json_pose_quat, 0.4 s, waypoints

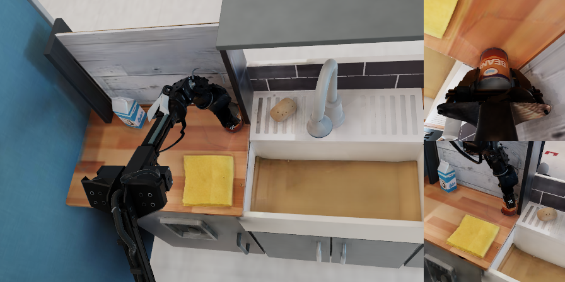R 423 -43 48, 18 -30 -94, 83 55 -1, 43. Camera 9 -246 797, 41 27 -87, 11 -96 -24
{"arm": {"position": [0.423, -0.043, 0.048], "rotation": [0.154, 0.466, 0.867, -0.088], "gripper": 0.043}}

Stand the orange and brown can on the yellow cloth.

{"arm": {"position": [0.426, -0.045, 0.045], "rotation": [0.162, 0.469, 0.864, -0.084], "gripper": 0.027}}
